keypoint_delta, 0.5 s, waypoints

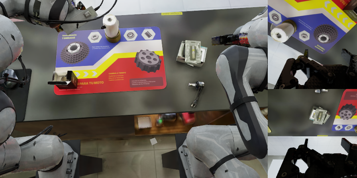R 331 666 420, -2 88 47, -100 2 -8, 88. L -272 785 576, -7 98 17, -77 5 -63, 88. Camera 1054, -1 94 33, 100 1 0

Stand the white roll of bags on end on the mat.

L608580650549497428478512485
